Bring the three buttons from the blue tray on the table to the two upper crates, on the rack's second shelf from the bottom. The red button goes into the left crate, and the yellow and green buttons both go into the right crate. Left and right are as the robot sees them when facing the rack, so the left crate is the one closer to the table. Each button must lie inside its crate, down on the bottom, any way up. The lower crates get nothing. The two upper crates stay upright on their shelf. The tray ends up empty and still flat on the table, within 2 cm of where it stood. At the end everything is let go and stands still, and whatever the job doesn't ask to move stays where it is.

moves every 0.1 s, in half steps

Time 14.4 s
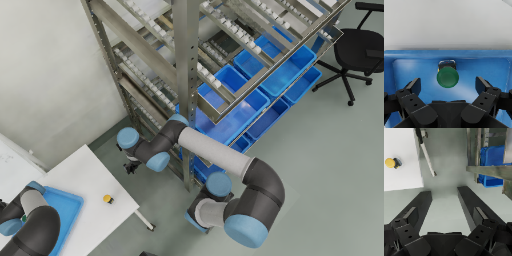C563 R445783347503600499578498563085 L289847301501600500526500597084

R497502492
hold
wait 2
R490504500
R464518503500494500500
R427540507500486500500
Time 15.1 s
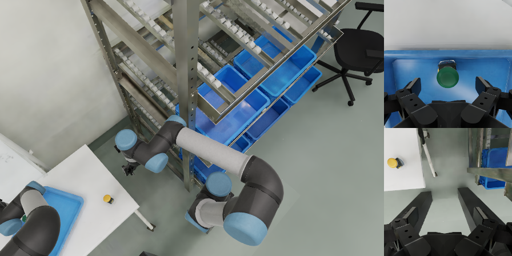C563 R441785346502600500575499566085 L289847301501600500526500597084

R388564506500476500500
R362592499500472500500
R347618482500468503500
R343644465500466503500
R351660449500464503500
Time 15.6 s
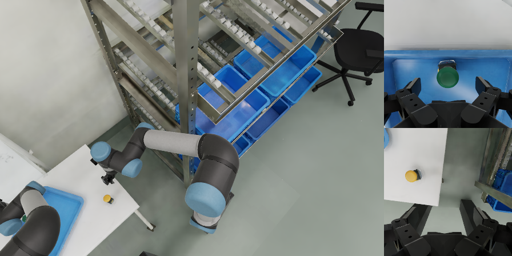C563 R410810343501600500558499581085 L289847301501600500526500597084

R367670436500466500500
R391668428500468500500
R416654428498472501500
R443626440498478501500
R466582460498486501500
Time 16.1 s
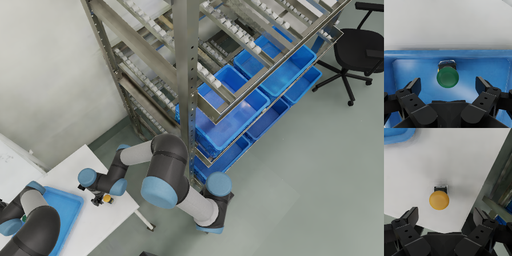C563 R390844328500600500539500592085 L289847301501600500526500597084

R484536482
R494508495
hold
hold
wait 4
R498512501502500499479
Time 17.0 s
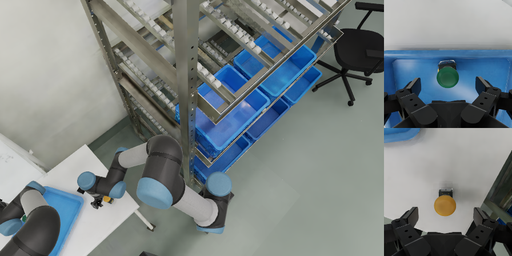C563 R388846327500600499537500593084 L289847301501600500526500597084

R497524500502500499479
R497534500500500500480
R497534500
R499534498
R500534500503502500500
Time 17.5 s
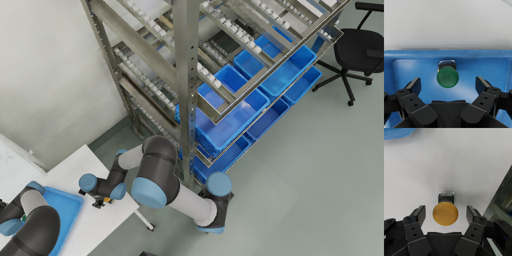C563 R387852327500600499537500593064 L289847301501600500526500597084

R500526500
R502514499502500499460
R502504499499500498460
R502502499500500500460
R501502502500500500460
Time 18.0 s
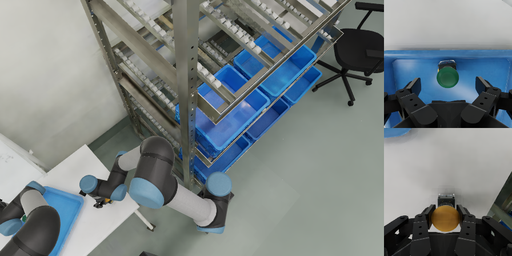C563 R387856326500600500538500593034 L289847301501600500526500597084

R503502500500500500465
R503502500500500500468
R501500502500500500468
R500500500500500500468
hold
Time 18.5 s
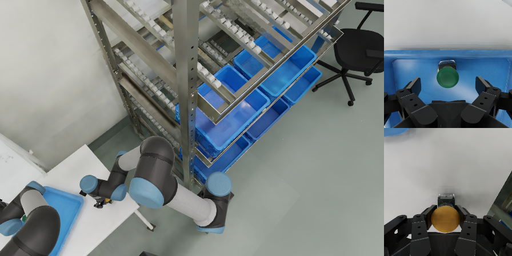C563 R387856327500600500538500593032 L289847301501600500526500597084

hold
hold
hold
R500470500
R500440500
R500404500
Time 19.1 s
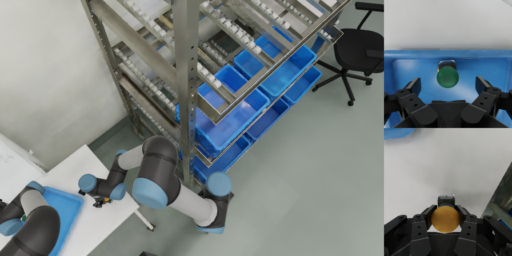C563 R388850326501600500538500593032 L289847301501600500526500597084

R498392501
R498424501
R496464501
R497496500
R497496500
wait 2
R501492502
R506478505506500501490
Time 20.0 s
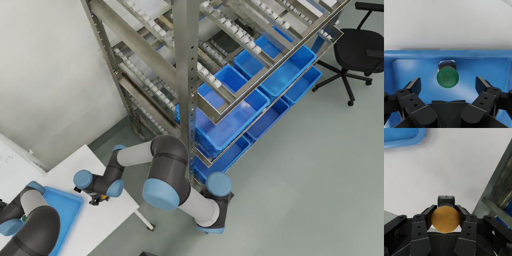C563 R388838326500600500538500593032 L289847301501600500526500597084

R514456512511500501490
R525430519518498501490
R537406525524498502490
R549384527530496502490
R563366532535498503490
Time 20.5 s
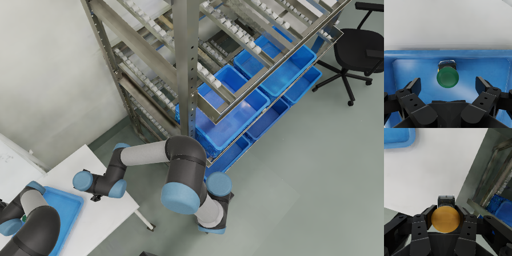C563 R395819331499598517536484592032 L289847301501600500526500597084

R578350535538498503490
R595336540542498505490
R610324544545498506490
R626314544549498508490
R641308545552500508490
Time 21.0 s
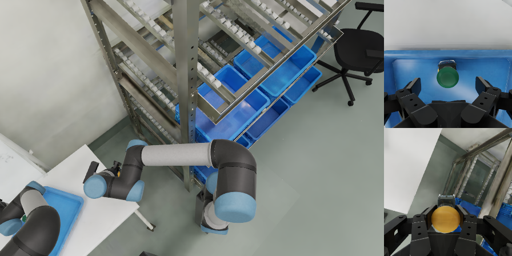C563 R415785340495589546536459583032 L289847301501600500526500597084

R657306545553500509490
R671308547555502513490
R684312544557502514490
R694322544558504516490
R703332542558506516490
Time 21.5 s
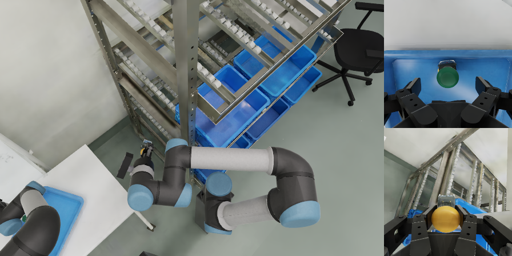C563 R453742350489560579543431558032 L289847301501600500526500597084

R709348540556506517490
R712364535555508518490
R713380532553508519490
R709398527552508521490
R702416525550508519490
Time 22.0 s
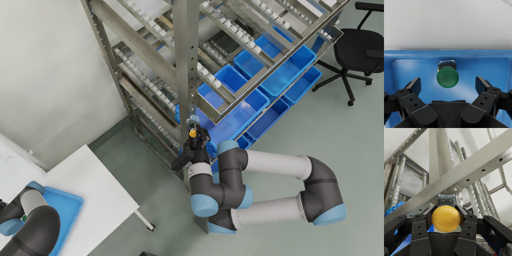C563 R506709359489516598558421519032 L289847301501600500526500597084

R693434520549510520490
R682448515546510520490
R668464511542510521490
R653476508538510519490
R636488503534510517490
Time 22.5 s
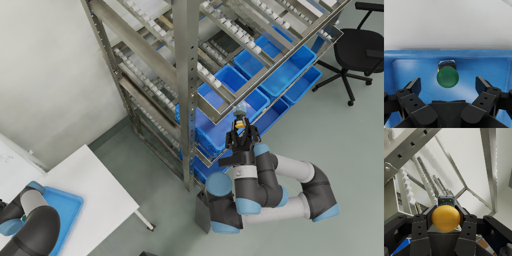C563 R545699362497481598570429488032 L289847301501600500526500597084

R621494499532508515490
R603502499528506513490
R586504499523506513490
R567506498517506509490
R549506498513504507490
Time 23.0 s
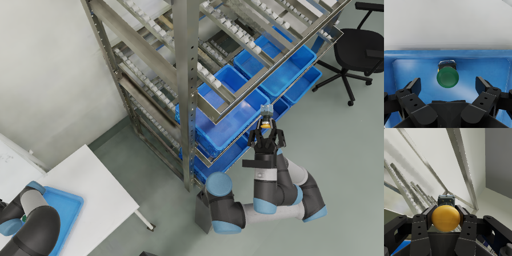C563 R565700361505463593575440472032 L289847301501600500526500597084

R529506498508502504490
R512502499
hold
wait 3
R506496501500500503490
R521486507500498510490
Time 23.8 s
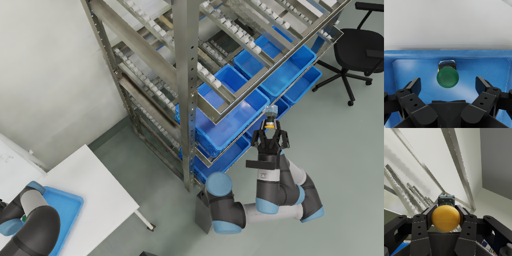C563 R569700361506461592576443471032 L289847301501600500526500597084

R545470516500494523490
R571456526500488533490
R597444536499484544490
R621438551496482554490
R643434566495480565490
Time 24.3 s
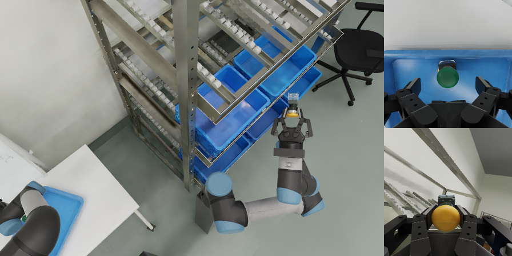C563 R589689369508465593593469480032 L289847301501600500526500597084

R661438583494478573490
R675446602493476582490
R686460624489474587490
R694478648486474592490
R696498670484474596490
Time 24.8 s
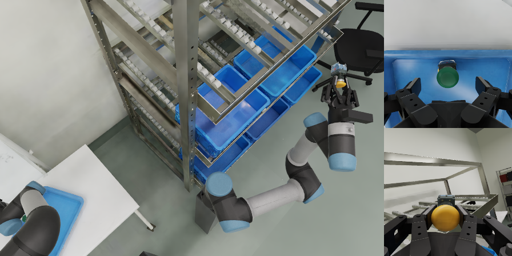C563 R630680396509479597594534498032 L289847301501600500526500597084

R690524689481476599490
R677550707477478601490
R662578724471480603490
R639602734467484604490
R614628741463486602490
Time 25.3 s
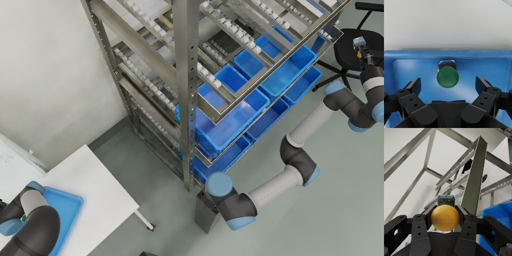C563 R669697445501505600540592495032 L289847301501600500526500597084

R584648741459488598490
R556668738457490594490
R526682726453494590490
R499692711452496585490
R475694692449498578490
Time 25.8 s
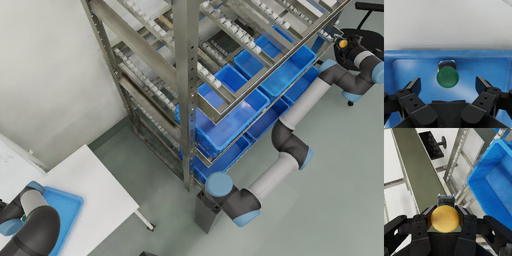C563 R679739496481534592471588462032 L289847301501600500526500597084

R456694671450498572490
R439686649451500564490
R429676627453502557490
R423660603454502548490
R424642582458502540490
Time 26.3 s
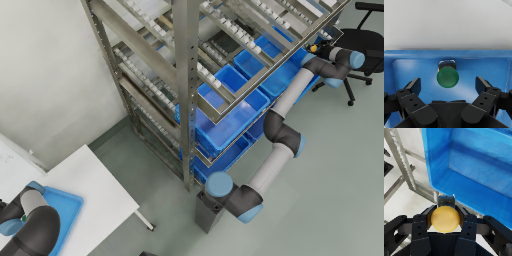C563 R665781526461553575438545436032 L289847301501600500526500597084

R430618563463502534490
R440594547470502526490
R453566531478500517490
R469536519487500510490
R485508509495500504490
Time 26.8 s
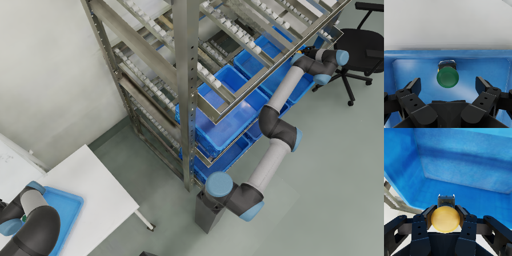C563 R655800535452559565432522430032 L289847301501600500526500597084

R494494502
R497494502
R496492501
R498496501
R498494501
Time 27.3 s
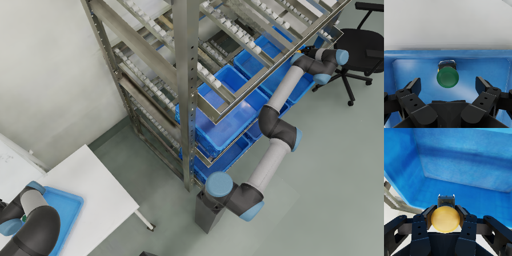C563 R654799535452559565432521430032 L289847301501600500526500597084

hold
hold
R500496500
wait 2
R497506502496500498490
R488532507486502495490
R477568513473504491490
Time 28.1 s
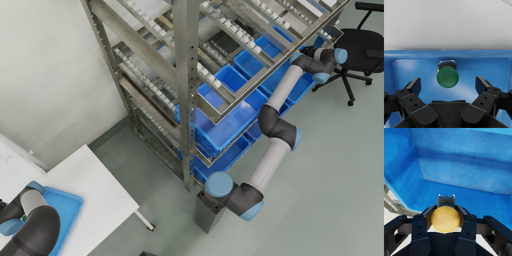C563 R653802536453563562432519429032 L289847301501600500526500597084

R465600514461506485490
R460624511451506480490
R456632502446506476490
R456634489443504473490
R457620480445502469490
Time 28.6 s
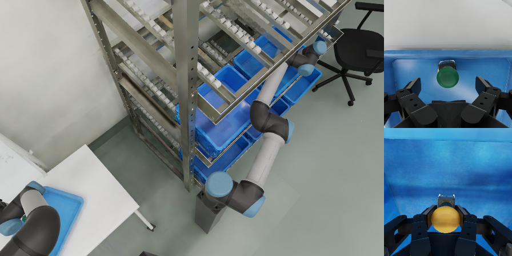C563 R644828536470589534431504428032 L289847301501600500526500597084

R462606474450500468490
R469588473457498470490
R478566474464498477490
R486544483476498486490
R494524489489500493490
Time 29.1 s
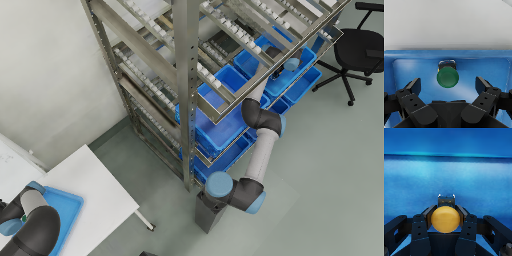C563 R638842532487599507432497427032 L289847301501600500526500597084

R498508497
hold
R499508498
R502506499
R502506499
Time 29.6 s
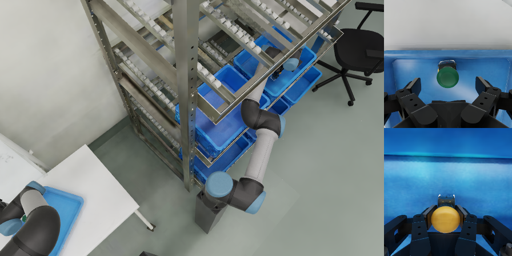C563 R638843531488599507432497427032 L289847301501600500526500597084

R500504500
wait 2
R500502500
R500504500
R500506500
R500508500
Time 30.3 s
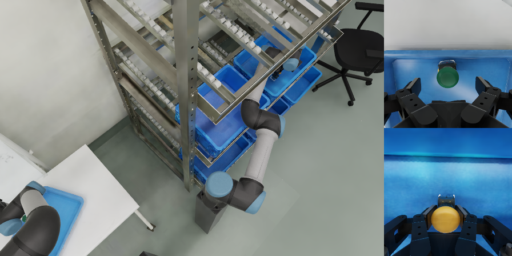C563 R638843532488599507432497427032 L289847301501600500526500597084

R500510500
R500510500
R499510498
R499512498
R499512498
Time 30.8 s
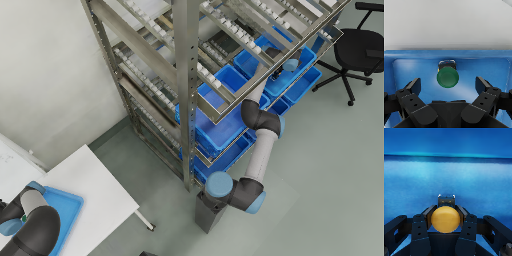C563 R638844532488599508432497427032 L289847301501600500526500597084

R497514500
R497512500
R497514500
R500512500
R498514501
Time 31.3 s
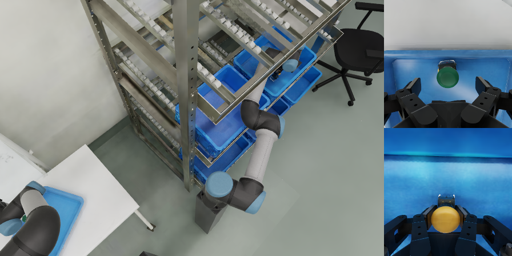C563 R638845532488599508432497427032 L289847301501600500526500597084

R497514500
R497508500
R499508498
R500510500
R498512501
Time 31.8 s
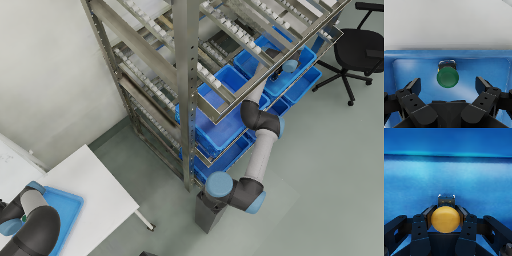C563 R638846532488599508432497427032 L289847301501600500526500597084

R498510501
R500500500
hold
R500500500
hold
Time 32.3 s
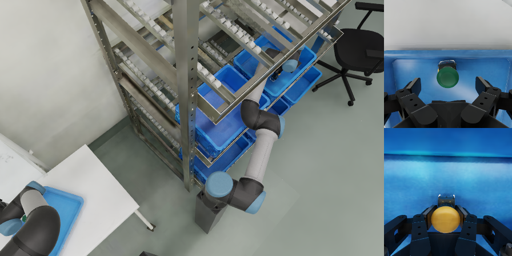C563 R638846532488599507432497427032 L289847301501600500526500597084

hold
R500500500500500500534
R500500500500500500534
R499500498500500500534
R499500498500500500525
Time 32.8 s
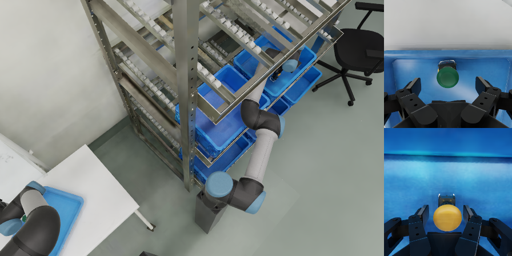C563 R638846532488599507432497427060 L289847301501600500526500597084

R500500500500500500512
hold
hold
hold
hold
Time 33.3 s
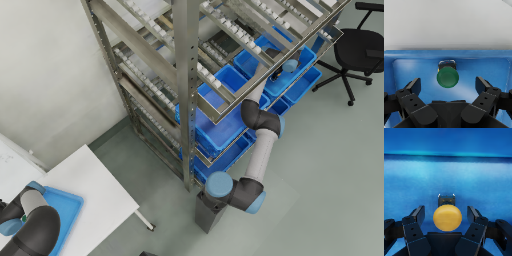C563 R638846532488599507432497427066 L289847301501600500526500597084

hold
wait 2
R508468504511502507519
R517434509522502516519
R525418516533502523518
R526426520535500526505
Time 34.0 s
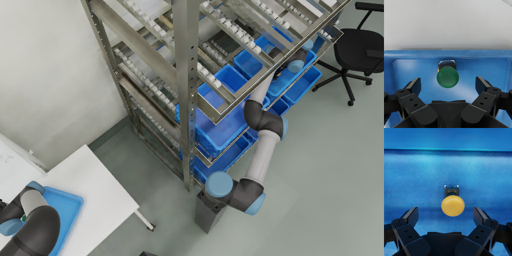C563 R641836534478595521431500428085 L289847301501600500526500597084

R529428521537500525500
R531422517538500523500
R533412510540500522500
R535408506542498521500
R536406500540496519500
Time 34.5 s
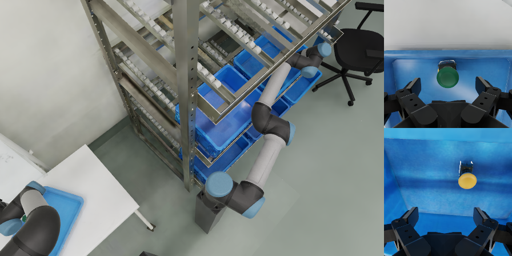C563 R647819537462580547431509428085 L289847301501600500526500597084

R536406495542496518500
R537398486541494516500
R538394480542494515500
R525432486527496509500
R512466493514498505500
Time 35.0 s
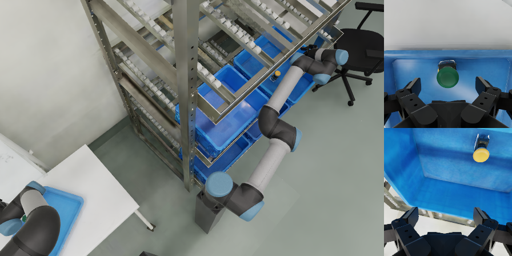C563 R654799535452559565432521430085 L289847301501600500526500597084

hold
hold
R503496498
R503496498
hold
